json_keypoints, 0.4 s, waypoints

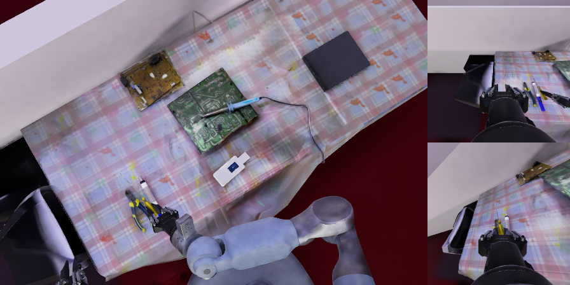R 511 88 77, 66 35 -66, -1 -88 -48, 20. L 489 327 208, 67 0 -74, 0 -100 0, 26. Camera 481 -135 1089, 10 -7 -99, -52 -86 1
{"right": {"points": [431.1, 46.0, 156.6, 510.7, 106.0, 86.9, 510.4, 70.7, 67.8]}, "left": {"points": [408.3, 326.7, 297.2, 488.7, 303.9, 208.1, 488.5, 349.7, 208.0]}}

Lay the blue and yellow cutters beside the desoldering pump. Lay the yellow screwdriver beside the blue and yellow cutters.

{"right": {"points": [403.2, 128.5, 140.2, 482.1, 184.3, 68.3, 481.6, 167.5, 57.6]}, "left": {"points": [408.3, 326.8, 297.4, 488.7, 303.9, 208.3, 488.5, 349.8, 208.1]}}
